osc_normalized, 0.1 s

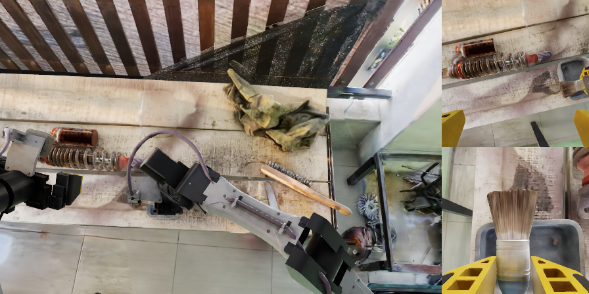R 275 186 76, 6 49 -87, 100 0 7, 27. L 279 368 266, 54 -15 -83, -26 -97 0, 94. Camera 69 18 904, 38 2 -92, 0 -100 -2

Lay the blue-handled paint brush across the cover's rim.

[-0.002, -0.005, -0.017, 0.000, 0.000, 0.000, 1.00, 0.000, 0.000, 0.000, 0.000, 0.000, 0.000, -1.00]
